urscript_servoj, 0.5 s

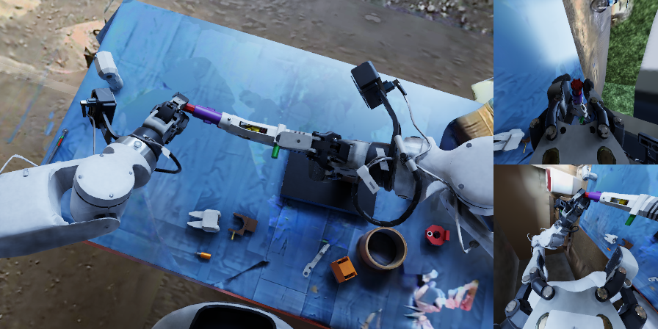R joints 21 -33 -12 -104 70 11 39, 437 -48 318, 17 89 -43, 14 -45 -88, 120. L joints 9 -34 3 -117 -86 17 47, 534 166 195, 86 -17 -49, 41 -33 85, 22. Camera 232 -15 857, 30 5 -95, 17 -98 0
servoj([0.3620, -0.5677, -0.2176, -1.8082, 1.2227, 0.1984, 0.6846]) # right
rq_move(1) # right
servoj([0.1525, -0.5981, 0.0440, -2.0343, -1.5011, 0.2971, 0.8136]) # left
rq_move(207) # left

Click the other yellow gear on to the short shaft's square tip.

rq_move(0) # right
servoj([0.2007, -0.6390, 0.0075, -2.0272, -1.4890, 0.3087, 0.8466]) # left
rq_move(255) # left
